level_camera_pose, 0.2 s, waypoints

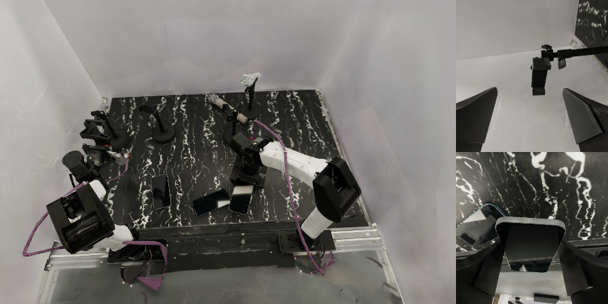R 64 839 378, -8 99 11, 96 10 -24, 71. L -487 720 532, 8 8 99, -12 99 -7, 90. Camera 928, 0 85 53, 100 0 0
R516710345492599511596510476071 L378680383508508599488599493090

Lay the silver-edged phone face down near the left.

R517707345483594528598518498030 L394682381530522593502597477091
